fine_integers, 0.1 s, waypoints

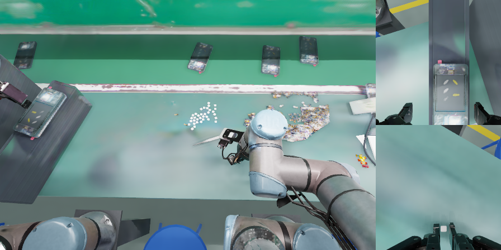R 268 -196 24, 1 0 -100, -50 86 0, 16. L 359 495 263, 0 0 -100, 31 95 0, 88. Camera 71 -16 754, 41 2 -91, 2 -100 -1
26791,-19574,2446,-8152,30265,-9,1579,35877,49456,26335,4909,31007,59,8760

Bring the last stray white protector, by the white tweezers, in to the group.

26823,-19544,2053,-8206,30268,1,1610,35877,49405,26421,4866,31045,-22,8760
